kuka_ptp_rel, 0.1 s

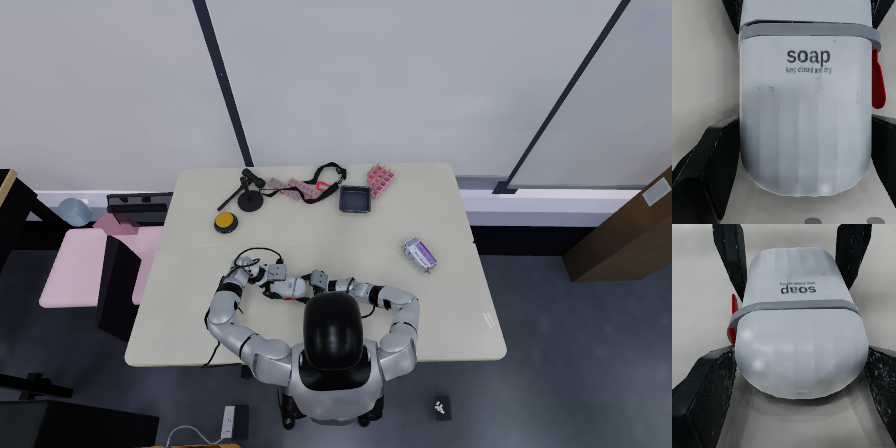R joints -60 -27 85 22 59 -10 17, 277 97 22, 16 93 -34, 98 -18 -2, 68. L joints -59 60 -64 32 -27 -10 -73, 287 160 23, -9 -56 -82, -99 12 3, 67. Camera -159 8 1133, 52 -3 -85, -6 -100 0

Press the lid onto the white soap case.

R: PTP_REL {A1 0.26, A2 -0.87, A3 0.06, A4 -0.81, A5 -0.11, A6 -0.18, A7 -0.10}
R: GRIP(27.2)
L: PTP_REL {A1 0.12, A2 0.01, A3 0.12, A4 1.16, A5 0.01, A6 -1.16, A7 -0.30}
L: GRIP(26.4)
